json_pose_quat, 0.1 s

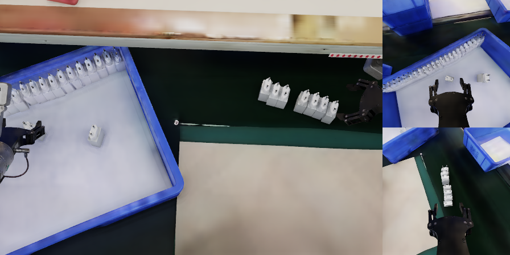R 525 -326 107, 24 63 -74, 93 -36 0, 70. L 435 401 129, 67 6 -74, -1 -100 -9, 70. Camera 120 17 1102, 32 1 -95, 3 -100 0
{"right": {"position": [0.525, -0.326, 0.107], "rotation": [0.205, -0.770, -0.527, -0.295], "gripper": 0.070}, "left": {"position": [0.435, 0.401, 0.129], "rotation": [0.040, -0.932, 0.023, -0.359], "gripper": 0.070}}

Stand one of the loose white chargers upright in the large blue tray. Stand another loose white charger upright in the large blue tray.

{"right": {"position": [0.525, -0.323, 0.085], "rotation": [0.204, -0.770, -0.526, -0.297], "gripper": 0.071}, "left": {"gripper": 0.071}}
